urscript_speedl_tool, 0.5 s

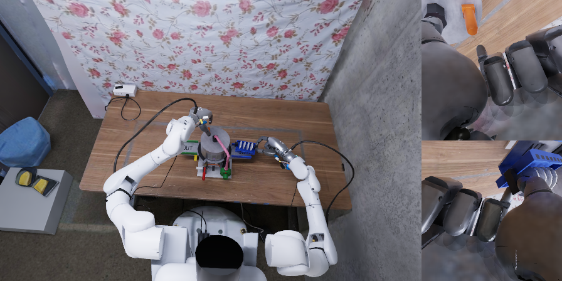R 268 1115 627, -69 71 12, -19 -2 -98, 10, tips -53 -153 226, -53 -171 227, -21 -142 134, -1 -145 130, 17 -145 120. L 10 993 657, -1 100 0, 6 0 100, 57, tips -84 134 217, -83 204 217, -35 150 115, -15 151 116, 7 157 113. Camera 1264, 2 86 51, 100 -2 0

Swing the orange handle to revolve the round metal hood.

speedl(in_tool([-0.016, 0.012, 0.021, -0.14, -0.01, -0.17]), a=5) # right
rq_move(255) # right
set_thumb([0.000, 0.000, 0.000]) # right
set_index([0.000, 0.000, 0.000]) # right
set_middle([0.000, 0.000, 0.000]) # right
set_ring([0.000, 0.000, 0.000]) # right
set_little([0.000, 0.000, 0.000]) # right
speedl(in_tool([0.000, 0.001, -0.001, 0.00, 0.00, 0.00]), a=5) # left
rq_move(94) # left
set_thumb([0.000, 0.000, 0.000]) # left
set_index([0.000, 0.000, 0.000]) # left
set_middle([0.000, 0.000, 0.000]) # left
set_ring([0.000, 0.000, 0.000]) # left
set_little([0.000, 0.000, 0.000]) # left
